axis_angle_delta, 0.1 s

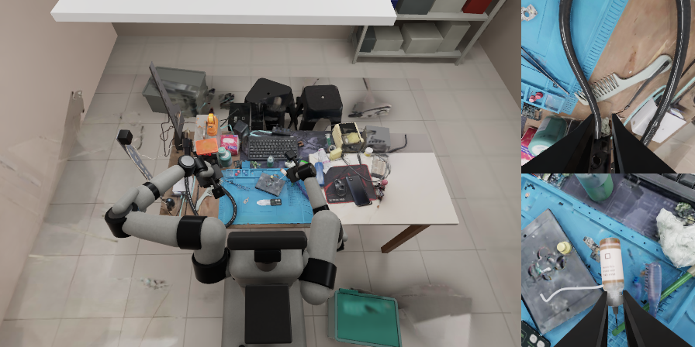R 496 -132 49, 32 40 -86, 55 -82 -18, 13. L 392 223 161, 8 4 -100, -47 88 0, 15. Camera -186 15 1228, 51 -1 -86, -1 -100 0

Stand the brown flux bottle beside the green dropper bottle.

right position: 0.4 0.5 0.3; rotation: -0.58 -0.30 0.76 11.9; gripper: 0.0
left position: 0.0 0.0 0.0; rotation: -0.58 0.75 0.31 0.1; gripper: 1.7
